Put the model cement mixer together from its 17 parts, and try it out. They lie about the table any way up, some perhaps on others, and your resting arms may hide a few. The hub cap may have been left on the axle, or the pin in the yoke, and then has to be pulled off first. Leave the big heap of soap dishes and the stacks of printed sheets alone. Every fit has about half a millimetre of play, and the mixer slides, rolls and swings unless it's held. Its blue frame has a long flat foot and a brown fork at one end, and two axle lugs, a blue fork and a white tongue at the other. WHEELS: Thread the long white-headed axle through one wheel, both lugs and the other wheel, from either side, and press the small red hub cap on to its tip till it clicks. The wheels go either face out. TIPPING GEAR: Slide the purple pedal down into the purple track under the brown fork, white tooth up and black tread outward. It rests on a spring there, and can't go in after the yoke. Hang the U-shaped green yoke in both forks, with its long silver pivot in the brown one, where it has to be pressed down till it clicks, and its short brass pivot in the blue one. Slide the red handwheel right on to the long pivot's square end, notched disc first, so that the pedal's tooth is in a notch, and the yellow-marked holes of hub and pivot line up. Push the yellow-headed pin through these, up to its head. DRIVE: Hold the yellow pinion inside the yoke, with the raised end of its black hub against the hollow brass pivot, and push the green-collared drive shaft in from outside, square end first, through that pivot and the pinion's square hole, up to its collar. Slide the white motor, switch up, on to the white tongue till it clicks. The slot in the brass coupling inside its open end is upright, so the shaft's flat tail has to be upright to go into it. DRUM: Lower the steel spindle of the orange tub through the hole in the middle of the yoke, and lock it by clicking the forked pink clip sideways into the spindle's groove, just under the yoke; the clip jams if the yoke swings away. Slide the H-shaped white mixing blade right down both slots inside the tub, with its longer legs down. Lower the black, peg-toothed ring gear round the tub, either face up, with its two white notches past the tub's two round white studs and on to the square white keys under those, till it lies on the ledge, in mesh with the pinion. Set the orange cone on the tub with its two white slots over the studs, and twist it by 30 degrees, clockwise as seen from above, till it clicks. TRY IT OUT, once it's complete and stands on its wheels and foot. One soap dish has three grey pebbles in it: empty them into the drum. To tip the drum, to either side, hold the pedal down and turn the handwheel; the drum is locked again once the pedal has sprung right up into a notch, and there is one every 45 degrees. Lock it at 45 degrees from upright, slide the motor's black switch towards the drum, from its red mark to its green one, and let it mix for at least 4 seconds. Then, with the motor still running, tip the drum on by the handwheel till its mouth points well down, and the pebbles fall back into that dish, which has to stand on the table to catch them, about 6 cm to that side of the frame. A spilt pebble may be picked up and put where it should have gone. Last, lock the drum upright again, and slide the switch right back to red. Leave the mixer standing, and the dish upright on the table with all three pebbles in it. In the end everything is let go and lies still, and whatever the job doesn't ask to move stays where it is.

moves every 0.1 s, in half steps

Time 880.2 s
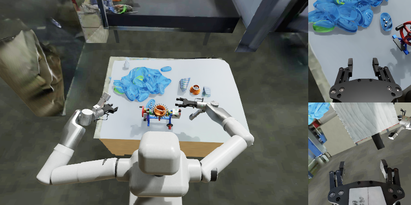C560 R540760398403505523477453415070e614719314 L426760390541564565585499447040e372717272

R547516523475518523500
R546518524474518522500
R545518523472516523500
R545516523474516525500e497536492
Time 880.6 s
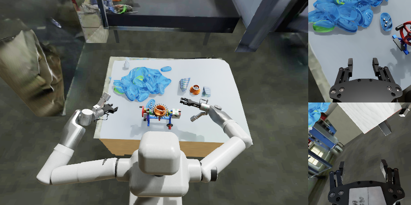C560 R549762403406494534478434428070e614724313 L426760390541564565585499447040e372717272

R540518521475514521500e498536490
R535516519479512519500
R529512516483510515500
R514510508490506507500
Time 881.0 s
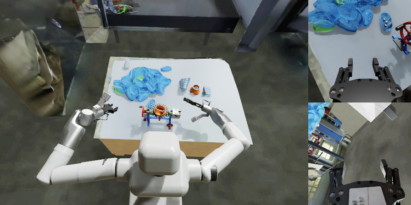C560 R555764407410488543481423439070e613729312 L426760390541564565585499447040e372717272

R513506507493504507500
R514506508492504509500
R513508510490506507500
R512506508492504506500
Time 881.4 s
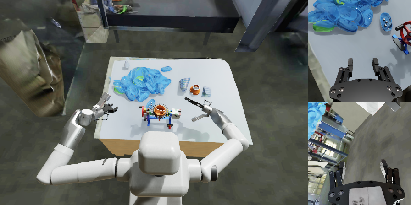C560 R558765409412486546483419444070e613730312 L426760390541564565585499447040e372717272

R511506505492504506500e498518493
R513506507493504507500e500520492
R513506507493504507500
R507506504496502504500
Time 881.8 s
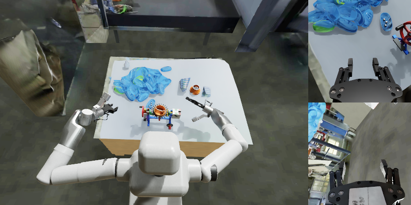C560 R560765410414484549486416448070e613733311 L426760390541564565585499447040e372717272

hold
hold
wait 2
R517506511488506510500
R536512523478512520500
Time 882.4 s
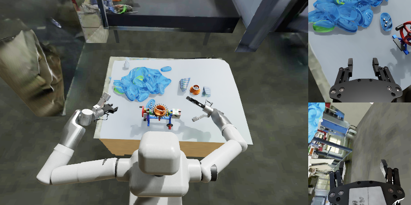C560 R563766411416482552490412453070e612734312 L426760390541564565585499447040e372717272

R543520527475514523500
R540522527474512525500
R539522526474512525500
R539520526474512525500e489530495
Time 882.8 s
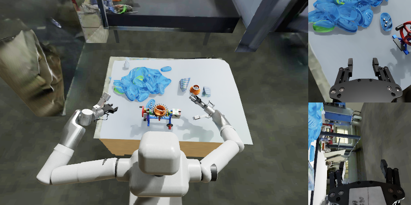C560 R571769417425478563503404471070e610738312 L426760390541564565585499447040e372717272

R539520526475512526500e489532495
R540518527477514528500
R536522526475514526500
R533520526477514528500
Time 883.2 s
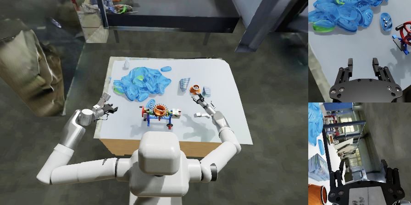C560 R579772423437476574521403487070e608743312 L426760390541564565585499447040e372717272

R533520526477512528500
R530522526477512528500
R530522526480514527500
R529522525478512529500
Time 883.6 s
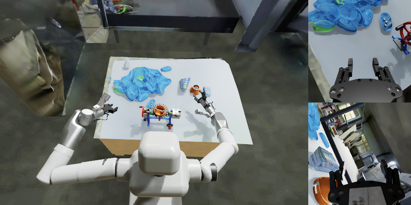C560 R586776428449477583540408499070e606746312 L426760390541564565585499447040e372717272

R526522525478512529500
R526520525480514527500
R522522523480514527500
R519520523480514527500
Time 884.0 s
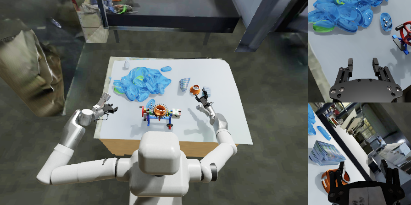C560 R592780434463481591559419507070e605748311 L426760390541564565585499447040e372717272

R516520524480516527500
R515518522480516527500
R513518521481516529500
R513518521481516529500
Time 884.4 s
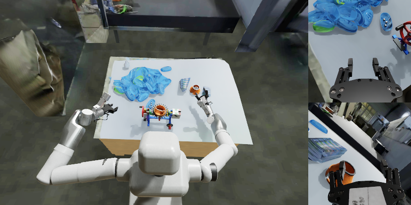C560 R596784439478488597575434509070e605749309 L426760390541564565585499447040e372717272

R511518521480516527500
R508516521480516527500
R506514520481516529500e497510492
R503516520482518527500e494512495
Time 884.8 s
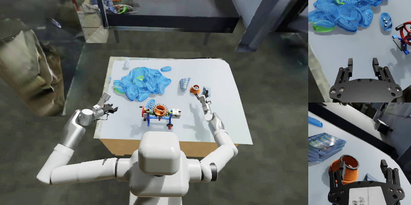C560 R598788443492500600587452507070e605749309 L426760390541564565585499447040e372717272

R499516518481518529500
R493514519480518527500
R492512517481518526500
R488508519482518527500
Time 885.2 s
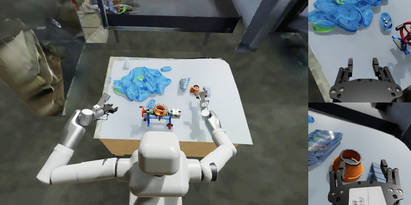C560 R599793446505515599596471499070e604750309 L426760390541564565585499447040e372717272

R486508520482518527500
R485506519481516526500
R482506516482516525500
R483500515485514522500
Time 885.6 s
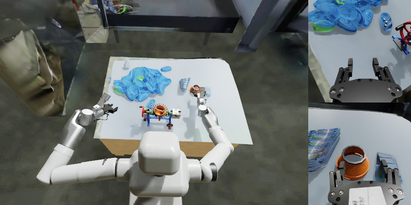C560 R597796449514530594599488490070e601751312 L426760390541564565585499447040e372717272

R482500513489510517500
R485498510490508513500
R487502507489508512500
R487500507492508512500
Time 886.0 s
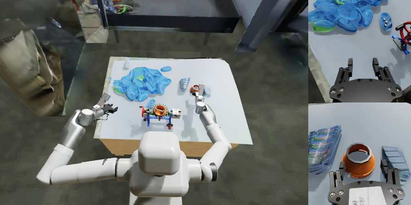C560 R594797451516539591599497484070e599751315 L426760390541564565585499447040e372717272

R486500509492508512500
R492500506495506509500
R496496504
hold
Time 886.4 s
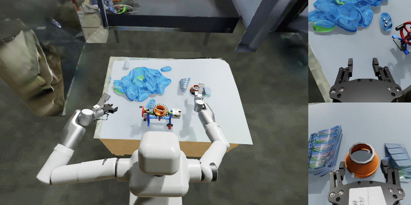C560 R593797451517542589598501480070e596751317 L426760390541564565585499447040e372717272

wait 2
R503504520500506500500
R504510534500512500500
R498506534501512499500
R499506530501506499500
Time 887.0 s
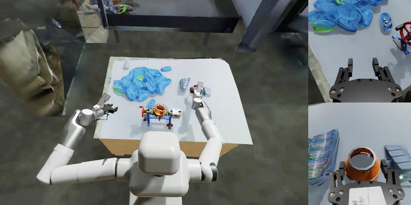C560 R593799457523542588597501474070e590751323 L426760390541564565585499447040e372717272

R505508524
R506506520
R505504515499502499500
R503502514
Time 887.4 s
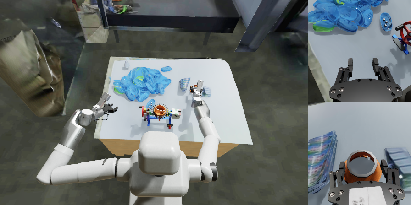C560 R594801460525543587596501473070e585749327 L426760390541564565585499447040e372717272

R500502514
R502502510
R502502510
R503502511
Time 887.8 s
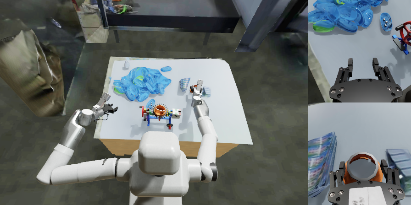C560 R595802462525543587596501473070e582748329 L426760390541564565585499447040e372717272

R500500508500500500480
R500498503500500500480
R499496501500500500485
R499498501500500500489
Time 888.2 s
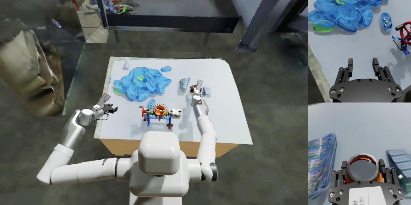C560 R595802463525543587596501472062e580748330 L426760390541564565585499447040e372717272

R500498500500500500489
R500498500501500499489
hold
hold
hold
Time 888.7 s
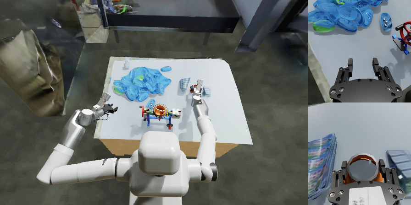C560 R595801463525542587596500472062e581748330 L426760390541564565585499447040e372717272

hold
R500486500
R500472500
R498466496
R498466490
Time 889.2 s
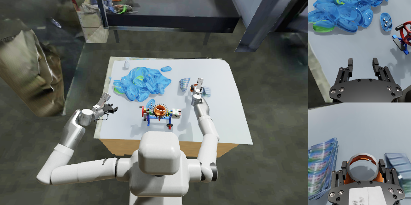C560 R595796462525542587596500472062e584748328 L426760390541564565585499447040e372717272

R497468486
R498470484
R498482490
R500494497
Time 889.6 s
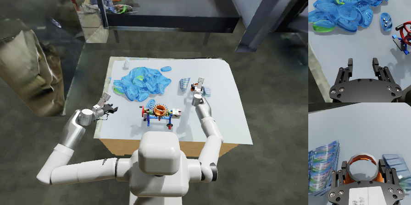C560 R594792460525542587596500472062e589748325 L426760390541564565585499447040e372717272

hold
hold
R496474496499496501490 L528504499503506491500
R490448490499492501490 L555506500508512483500
R480430484503492500490 L563516488508512477500
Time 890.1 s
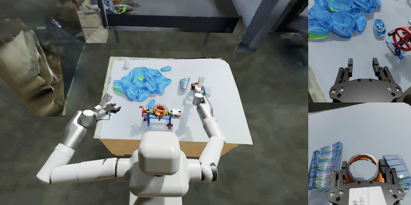C560 R593786458522543588597500475062e593747323 L433760390549557565582495442040e372717273

R470434477503492500490 L559518478506510476500
R464444474501490501490 L552520474504510479500
R464450469500492500490 L546518469505508480500
R458452463500492500490 L544520465506506479500
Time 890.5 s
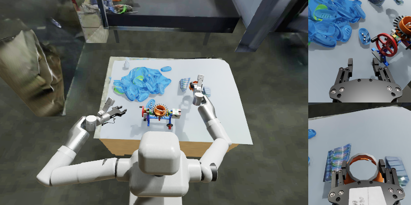C560 R586775453518543589598500480062e599746319 L443762385562545565576487437040e373717271

R451454462501490501490 L543522461505506477500e501488487
R471470475 L528516474501504484500e499482499
R470474474e505510486 L527520471500504486500
R459472464500496500490e505512483 L539516465505504480500
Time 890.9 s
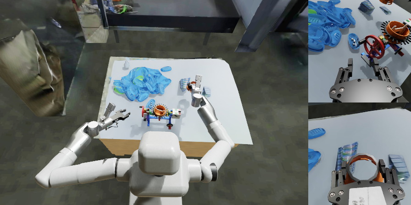C560 R579769446514542589599500484062e602746315 L450764380569534564572479434040e373715270

R445462459501492501490 L545522455505506477500
R468476473 L527518471500504486500
R468478473500496500490 L530518474500502486500e496482524
R459476462499494499490 L544514470504502479500e496480543
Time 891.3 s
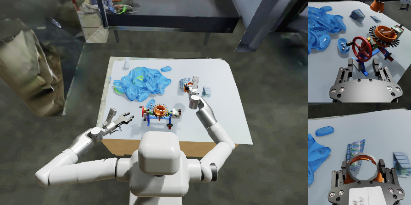C560 R571764440511543590599501487062e603747313 L457766375574522564568473432040e372714272

R445466456500492500490 L554528457501504476500
R465478473 L535522472500502486500
R465482473501496501490 L539524479498500487500
R456480462500496500490 L555518480502500480500
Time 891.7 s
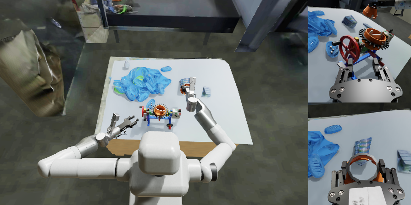C560 R563759433509543590600501490062e604748312 L466769370576510564563466431040e372713282

R442474454500492500490 L568526471501502476500
R462480473 L543522478498502487500e510524551
R464482471e490516496 L546522486497502489500e513538545
R456482462500496500490e486520498 L557516498501498482500
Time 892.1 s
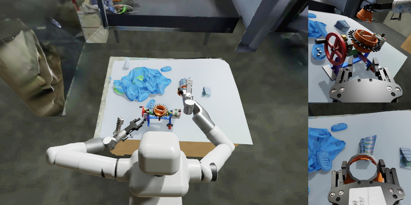C560 R555755426506543590600500493062e603750311 L476772367576500565559459430040e375718295

R435478452501492501490 L576522492499500477500
R461486471 L551518493498500487500
R460486470501494501490 L542514499498500490500e521542528
R454486459500494500490 L544510506500498489500e525548526
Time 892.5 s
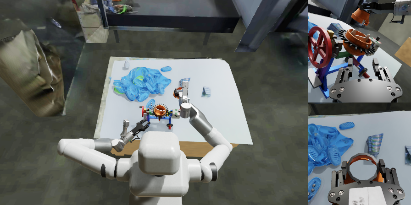C560 R546752419504542591600500496062e601752311 L486774367575492565555453431040e380726307

R438482452500492500490 L555512505500500486500
R457488470 L535508503500500492500
R458490469500494500490e479520502 L513504501
R452490460500494500490e473524502 Le495510485
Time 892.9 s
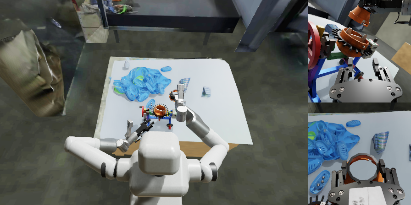C560 R538750411501542591600500499062e597755312 L492776367575489565553450431040e384732311

R438486452500492503490 Le494510483
R461490469
R458494469500494500490
R451494459500494500490
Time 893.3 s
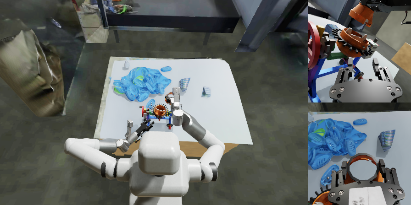C560 R529747405498541591600499503062e590760312 L492776368575489566553450431040e383733309

R435494450499492501490
R458508463493496507490e358590443
R457514464493494510490e428538462 Le495508485
R461504463500494503490 Le494510483
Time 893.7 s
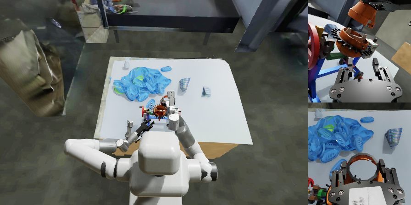C560 R520747397493542591600500507062e567776303 L492776368575489565553450431040e383734308

R448504459500492503490
R458506466500492500490
R475504479
R484510488500496500490
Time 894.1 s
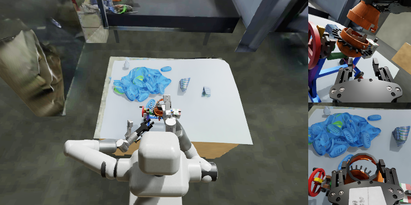C560 R514748392490542590599500511062e562778299 L492776368575489566553450431040e383734307

R484514488500494500490
R485518486500494500490
R490514490
R491512492500496500490 Le498508487
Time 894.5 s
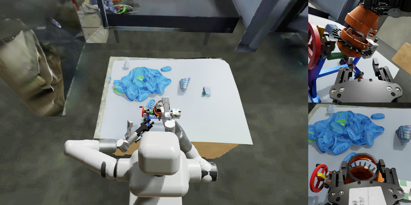C560 R511751390487542590599501514062e564779297 L492776368575489565553450431040e383735307

R490510490 Le497508486
R493508493500496500490
R490510493
R494508495
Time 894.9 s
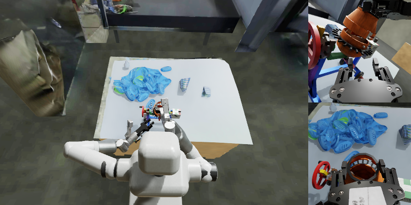C560 R509753388485542590599501516062e566779296 L492776368575489566553450431040e382735306

R496504496
hold
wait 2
R498500496500498500490
R498500493501496499490
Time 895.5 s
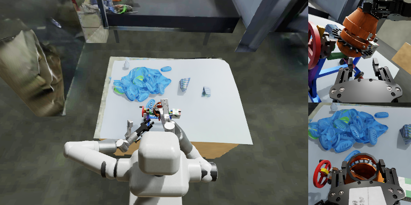C560 R509753388484542590598501517062e567779296 L492776368575489566553450431040e382735306

R500502494
hold
hold
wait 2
R500504500
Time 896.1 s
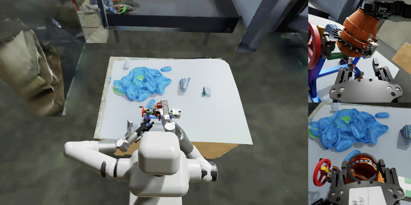C560 R509753387483541590598500518062e568779295 L492776368575489566553450431040e382735306

R499506501500502503490
R500512500
R500516500
R501516501
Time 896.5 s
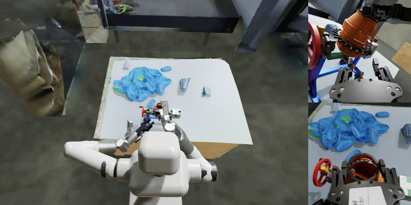C560 R509755387483541590598502517062e570779294 L492776368575489566553450431040e382735306

R501514501
R500516500
R500516500e497504486
R500516500e494506486
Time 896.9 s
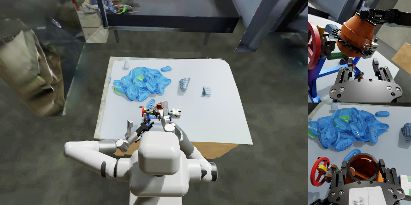C560 R509757387484541590598501518062e571779293 L492776368575489566553450431040e382735306

R500514500
R500512503
R501512501
R500510500
